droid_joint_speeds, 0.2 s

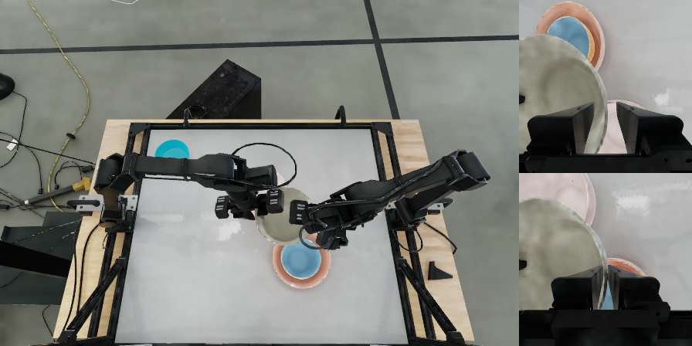R joints 17 85 72 -61 17 -73, -34 -143 167, 21 32 -92, -2 -94 -33, 4. L joints 1 113 102 -61 13 -89, -35 8 168, -21 -32 -92, 1 94 -33, 26. Camera -284 -2 1008, 42 0 -91, 0 -100 -1

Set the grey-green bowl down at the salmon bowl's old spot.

[0.00, 0.00, 0.00, 0.00, 0.00, 0.00, 1.00, -0.01, -0.09, 0.28, -0.39, -0.01, 0.01, 0.68]
